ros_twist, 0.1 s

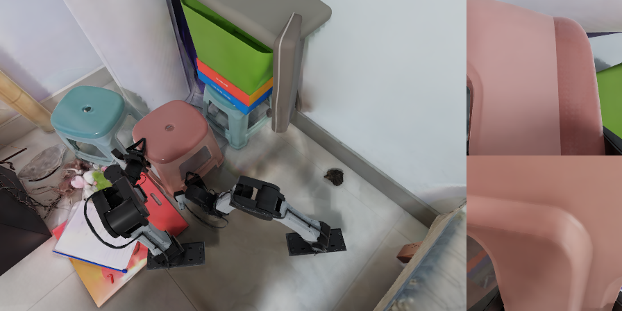R 310 205 88, 80 42 -43, 37 23 90, 58. L 394 354 259, 95 -31 -7, 6 -4 100, 65. Camera -105 41 1089, 45 -3 -89, -9 -100 -2

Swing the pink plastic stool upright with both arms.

right_twist: {linear: {x: 0.003, y: 0.002, z: -0.027}, angular: {x: 0.00, y: 0.00, z: 0.00}}
right_gripper: {position: 0.018}
left_twist: {linear: {x: 0.002, y: 0.002, z: -0.025}, angular: {x: 0.03, y: -0.03, z: 0.01}}
left_gripper: {position: 0.024}
